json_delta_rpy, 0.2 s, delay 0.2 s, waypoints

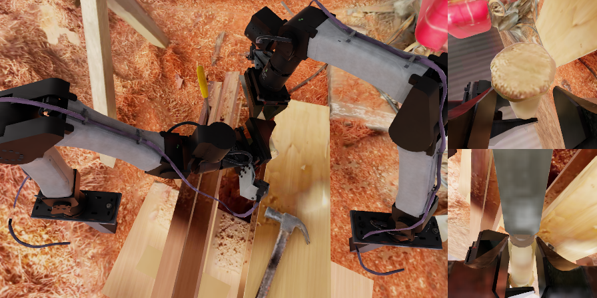R 213 -40 147, -11 31 -94, 24 -91 -33, 30. L 166 -56 150, 40 -84 -36, -12 34 -93, 66. Camera -193 19 781, 44 2 -90, 7 -100 1

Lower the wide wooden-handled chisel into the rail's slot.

{"right": {"position": {"x": 1.3, "y": -1.1, "z": 1.8}, "rotation": {"roll": 0.0, "pitch": -0.6, "yaw": -0.2}, "grip": 0.00}, "left": {"position": {"x": 0.0, "y": -2.7, "z": 0.9}, "rotation": {"roll": 0.5, "pitch": -1.4, "yaw": -1.2}, "grip": 0.78}}
